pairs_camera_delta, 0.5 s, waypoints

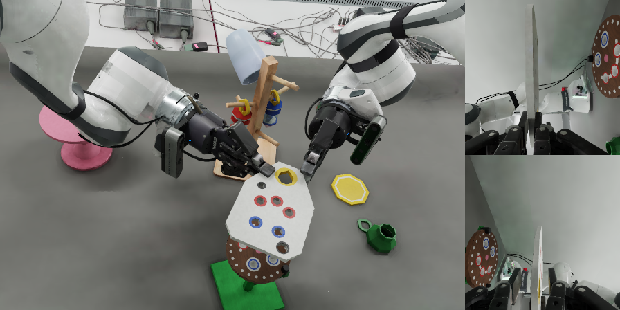R 128 35 677, -47 64 -60, 13 -63 -77, 33. L 59 30 671, 79 53 -31, -13 64 76, 9. Camera 787, 14 -64 -75

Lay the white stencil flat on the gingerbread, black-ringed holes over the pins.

R: position x=+36 y=-46 z=+44 rotation rx=+0.3 ry=-0.2 rz=-0.5 grip=+1 | L: position x=-4 y=+3 z=+3 rotation rx=+0.0 ry=-1.3 rz=-1.6 grip=-9
